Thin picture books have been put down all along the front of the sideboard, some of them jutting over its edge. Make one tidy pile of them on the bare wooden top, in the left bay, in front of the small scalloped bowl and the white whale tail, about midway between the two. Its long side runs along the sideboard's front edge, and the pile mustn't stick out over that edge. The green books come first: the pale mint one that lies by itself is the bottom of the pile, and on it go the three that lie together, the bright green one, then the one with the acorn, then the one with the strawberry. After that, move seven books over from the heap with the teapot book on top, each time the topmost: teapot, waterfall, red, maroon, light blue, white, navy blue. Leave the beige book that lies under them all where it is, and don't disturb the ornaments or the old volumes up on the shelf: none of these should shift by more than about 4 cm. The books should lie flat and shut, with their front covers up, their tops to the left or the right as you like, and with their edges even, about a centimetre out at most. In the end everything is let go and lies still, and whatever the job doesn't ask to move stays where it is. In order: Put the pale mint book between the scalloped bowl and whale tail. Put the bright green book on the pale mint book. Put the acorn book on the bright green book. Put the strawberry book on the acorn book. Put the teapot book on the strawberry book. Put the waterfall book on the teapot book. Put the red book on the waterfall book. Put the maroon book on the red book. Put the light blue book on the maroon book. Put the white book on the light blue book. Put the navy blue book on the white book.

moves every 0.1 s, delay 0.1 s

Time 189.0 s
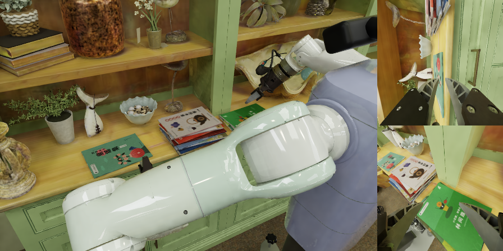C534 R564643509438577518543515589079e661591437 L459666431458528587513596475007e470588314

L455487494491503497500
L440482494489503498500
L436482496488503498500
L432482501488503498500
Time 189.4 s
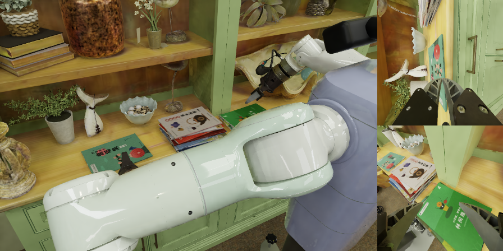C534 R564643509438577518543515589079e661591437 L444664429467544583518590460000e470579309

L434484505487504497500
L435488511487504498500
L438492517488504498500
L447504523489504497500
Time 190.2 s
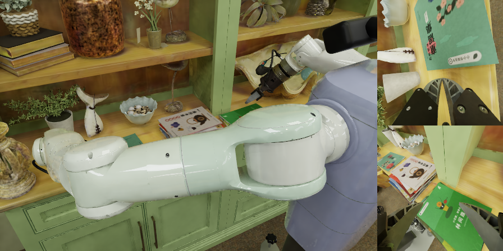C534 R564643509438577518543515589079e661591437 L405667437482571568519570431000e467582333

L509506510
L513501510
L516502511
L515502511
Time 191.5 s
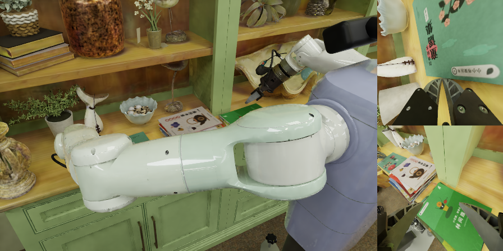C534 R564643509438577518543515589079e661591437 L413669446481571568518570431000e467584337

hold
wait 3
L503501503
L506501506
L508501508
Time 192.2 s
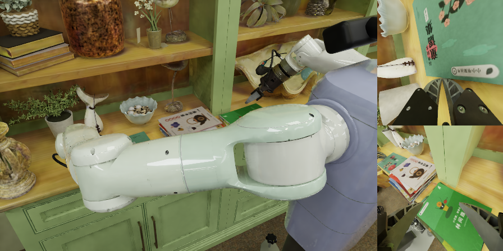C534 R564643509438577518543515589079e661591437 L414669447481571568518570431000e467584337

L510501510
L511501510
L511501510
L506499505
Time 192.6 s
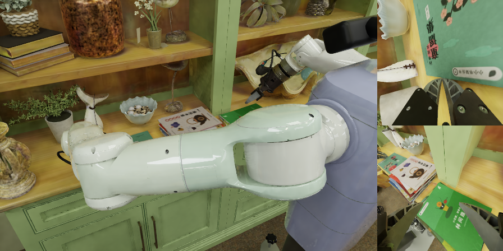C534 R564643509438577518543515589079e661591437 L416669450481571568518570431000e467584338

L501497500
L502488495
L504479491503500500500
L516473482511500502526
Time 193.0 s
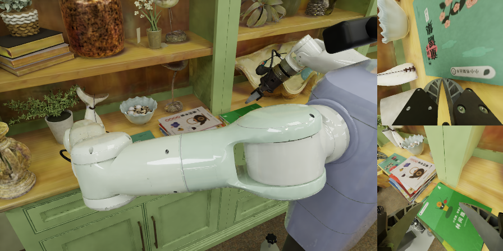C534 R564643509438577518543515589079e661591437 L419668449483572567518570431000e467583335

L527473471516499504526
L539485462518499505519
L543493461519499506500
L550504464519500505500
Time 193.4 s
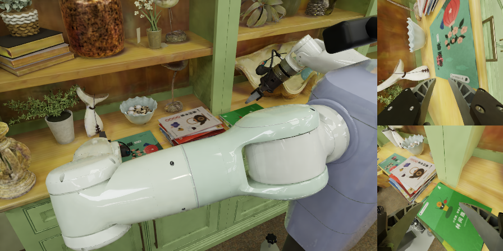C534 R564643509438577518543515589079e661591437 L432658440478552583513586450026e468579316

L552508469519500505500
L552515480517500504500
L552519489516501504500
L540517500511501502500
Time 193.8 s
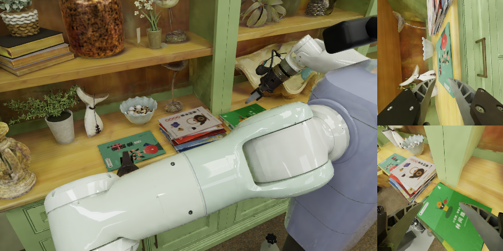C534 R564643509438577518543515589079e661591437 L451660430474525593506597475026e470581309

L527516504505501501500
L509505505503500501500
L502501503
L497498501
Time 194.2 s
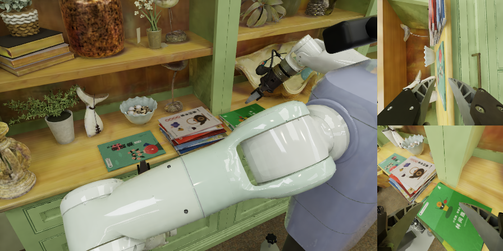C534 R564643509438577518543515589079e661591437 L461665431475518595505598482026e471588313

L497497501
L497497501
L497498501
L498498501
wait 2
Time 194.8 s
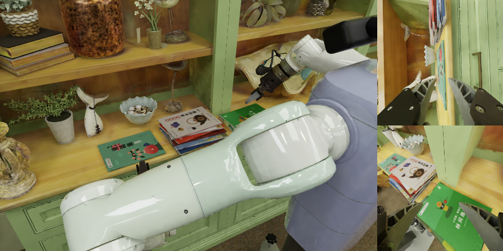C534 R564643509438577518543515589079e661591437 L461665431475518595505598483026e471588313

hold
L509499503
L517499505
L537500511501502499500
L550500514501503499500
L566500520502505499500
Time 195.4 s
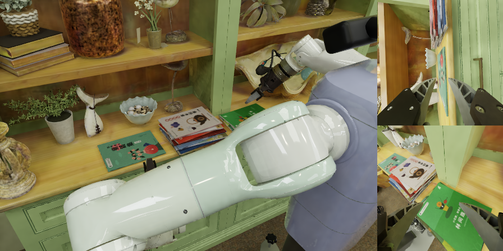C534 R564643509438577518543515589079e661591437 L466664433474517595503599484026e471590315

L571500524502506499500
L575500526503507498500
L574500527503508499500
L574500528503508499500
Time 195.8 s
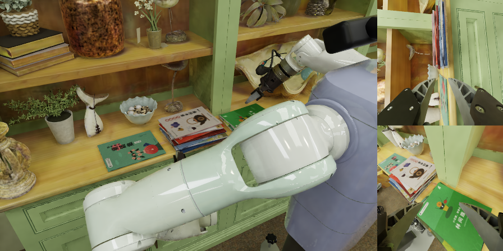C534 R564643509438577518543515589079e661591437 L494664443481513597502599487026e474600325

L573500529503508499500
L572500530503509499500
L571500530503509499500
L570498530504508500500
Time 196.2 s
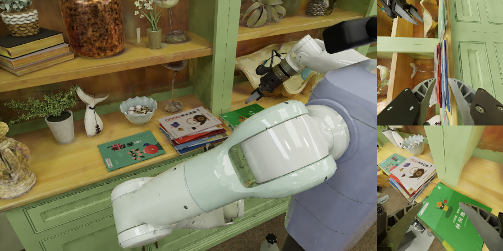C534 R564643509438577518543515589079e661591437 L522664455492509599501600491026e481610338

L571498531504508500500
L571499531504508500500
L570498532504508500500
L570497532503507500500
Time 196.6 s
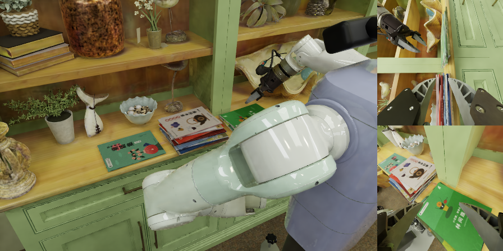C534 R564643509438577518543515589079e661591437 L548663467502504600500600496026e493619353

L570497532503506500500
L565496529502505500500e547512527
L559498526501504500500
L541498519
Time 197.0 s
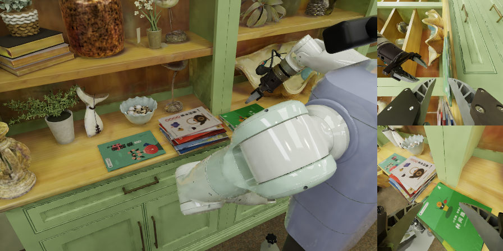C534 R564643509438577518543515589079e661591437 L573663480509501600499600499026e509623365

L529498513
L514500506
L505500501
hold
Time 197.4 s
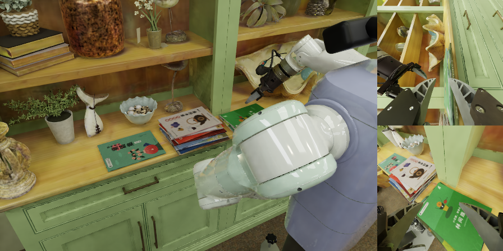C534 R564643509438577518543515589079e661591437 L583662484510500599500600500026e518624369

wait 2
R496503506 L499502500
R493506513 L498504500
R485515524 L495507503
R481523532 L492509505
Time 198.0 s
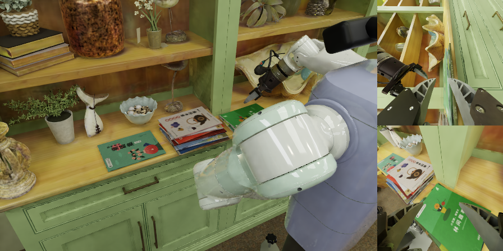C534 R563645513438577518543514589079e657591439 L582663484511500599500600500026e519625369

R481533532 L493507510
R483538530e458501515 L497505513
R489538519e468502509 L500501511
R495534510 L501499508
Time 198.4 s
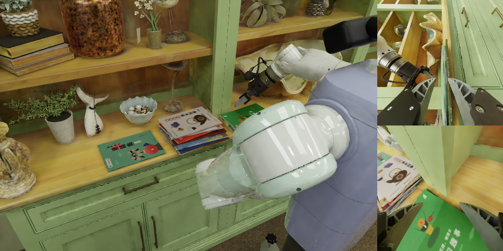C534 R556658526438576518543514589079e643593445 L580666488510501599500600499026e520625370

R499525502 L501499505
R500517498 L500499503
R502508493
R504504490
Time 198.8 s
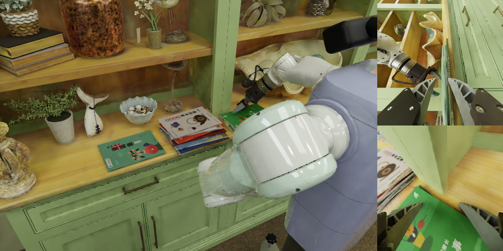C534 R555666527438577518543514589079e638594445 L580666489510500599500600500026e521624371

R507500486
R510500483
R510501481
R510503482
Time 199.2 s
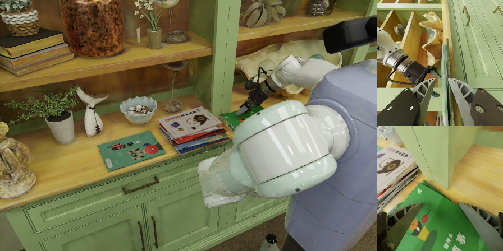C534 R558666522438576518543514589079e645596443 L580665489510500599500600500026e521624371

R509503484
R508504485
R505503490 Le501503496
R503502494 L500501500e502503496
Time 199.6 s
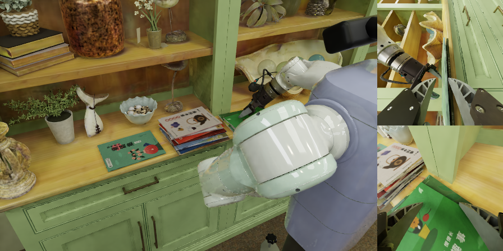C534 R561665517438576518543514589079e652596440 L580665489510500599500600500026e521624371

R501488497 L499503499500500500474
R500473499 L499502499501500500474
R501447497 L500499499501500500487
R503429493 L501495499
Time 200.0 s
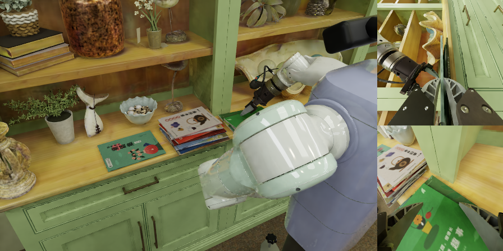C534 R562659515439577517544515589079e654593440 L580666489510500599500600500005e522625370

R508441486e526473495 L502492500
R510462481e527477491 L501489500
R510487485 L500491500
R504495492 L500493500
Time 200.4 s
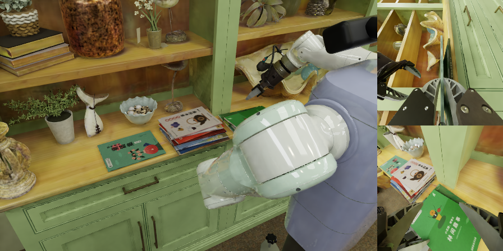C534 R565639510438576518544515589079e662585438 L580664489510500600500600500005e521625370

R500498497 L501496500
L501497500
L501497500
L501497500
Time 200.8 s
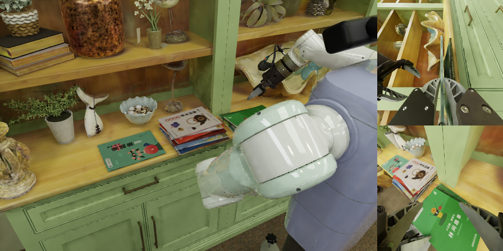C534 R566638509438577518543515589079e664584437 L580663489510500600500600500005e520624370

L501497500
L500498501
hold
hold
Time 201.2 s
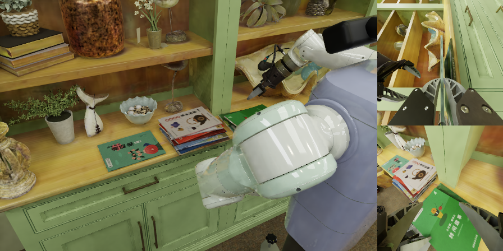C534 R566638509438577518543515589079e664584437 L580662489510500599500600500005e520624370

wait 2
L495493498
L490486495
L473477490
L459473486
